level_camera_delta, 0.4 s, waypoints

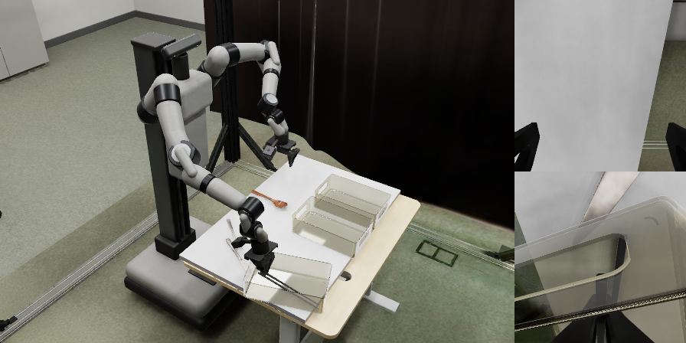R 24 1191 1165, 13 98 -12, 60 2 80, 6. L 95 1111 1698, 1 100 0, -84 1 55, 89. Camera 1239, 0 56 83, 100 0 0

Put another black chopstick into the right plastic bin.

R503515504501501499515
